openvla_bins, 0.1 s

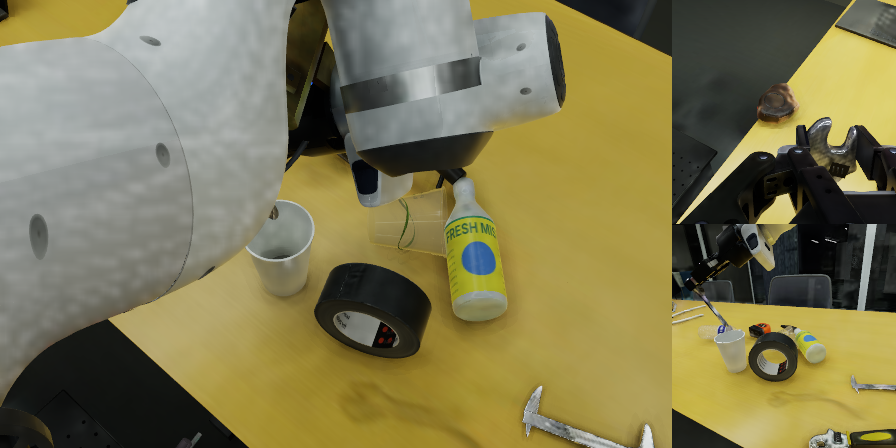R -124 -89 708, -83 7 55, 22 -86 45, 39. Camera 796, 0 -56 -83

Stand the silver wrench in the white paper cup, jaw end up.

130 134 135 128 128 128 0
